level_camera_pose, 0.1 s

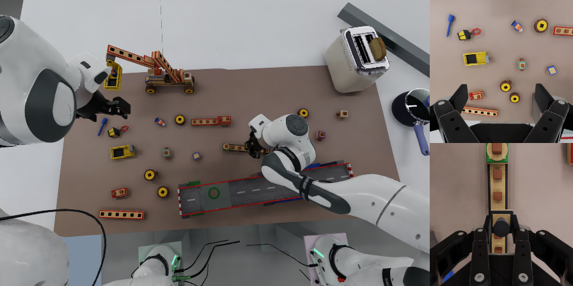R 163 876 193, -24 97 3, 8 -1 100, 31. L -305 562 209, -3 100 2, 99 2 10, 87. Camera 934, 1 97 23, 100 -1 0
R541719298476597503508499600031 L424641302497600502599502510087

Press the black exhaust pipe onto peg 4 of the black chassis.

R540720297474597502508500600001
